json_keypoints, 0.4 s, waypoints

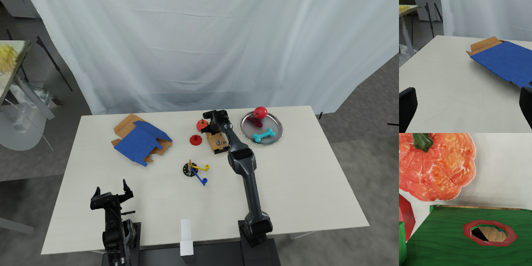R 531 -135 43, 21 7 -97, 28 -96 -1, 0. L 170 334 171, 92 30 -25, 31 -95 -2, 100. Camera -149 -11 1054, 56 -4 -83, -3 -100 3
{"right": {"points": [505.5, -143.3, 159.6, 528.3, -125.6, 42.7, 533.9, -144.8, 42.6]}, "left": {"points": [59.8, 297.1, 201.1, 188.4, 276.6, 169.3, 151.5, 390.5, 171.9]}}

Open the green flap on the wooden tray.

{"right": {"points": [510.5, -142.1, 155.2, 532.8, -126.1, 38.0, 538.3, -145.3, 38.1]}, "left": {"points": [59.8, 297.1, 201.2, 188.5, 276.6, 169.4, 151.5, 390.5, 172.0]}}
